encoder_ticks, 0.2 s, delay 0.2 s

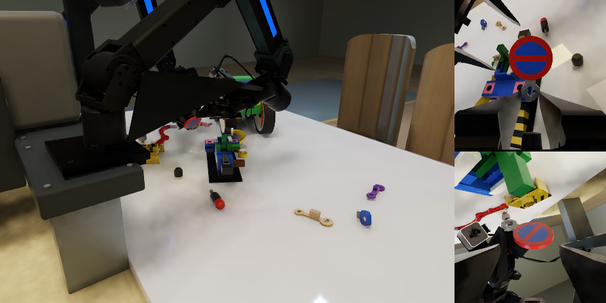R joints 12 147 98 -70 -54 -107, 321 -41 145, -46 75 -48, -89 -36 28, 63. L joints -11 134 61 -2 60 -76, 320 28 106, -9 -86 -51, -86 32 -40, 21. Camera -146 -737 383, 56 74 -37, 79 -61 0
2185,3715,3158,1250,1435,827,63,1918,3568,2737,2023,2729,1187,21

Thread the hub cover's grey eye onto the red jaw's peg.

2193,3711,3146,1263,1427,844,64,1919,3563,2738,2027,2737,1192,10
